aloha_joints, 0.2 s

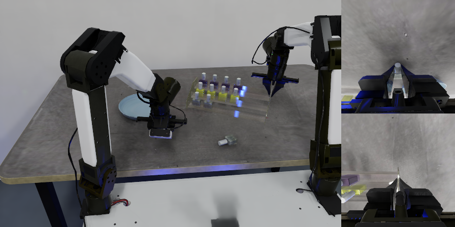R joints 1 111 91 -58 5 27, 417 -314 79, 17 -8 -98, -46 -89 0, 4. L joints -37 94 48 -23 -10 158, 291 117 16, 37 -9 -93, 22 97 0, 15. Camera -478 156 581, 84 -7 -53, -9 -100 -1
[-0.654, 1.637, 0.846, -0.394, -0.176, 2.752, 0.17, 0.010, 1.942, 1.592, -1.010, 0.081, 0.473, 0.04]

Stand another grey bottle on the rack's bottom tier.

[-0.669, 1.598, 0.904, -0.483, -0.187, 2.672, 0.00, 0.010, 1.942, 1.592, -1.010, 0.081, 0.473, 0.00]
